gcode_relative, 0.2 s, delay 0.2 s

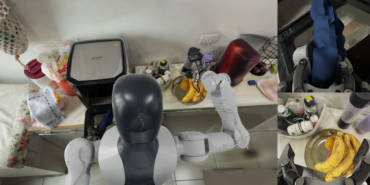R 451 -344 290, 78 20 -60, 27 -96 1, 121. L 200 225 67, 86 -42 -29, -50 -83 -25, 33. Camera -148 -6 1106, 49 -2 -87, -6 -100 -1

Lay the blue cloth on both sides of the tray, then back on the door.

T2 G91 G1 X4.9 Y-0.3 Z25.2 A-5.9 B-4.5 C1.3 S0.0
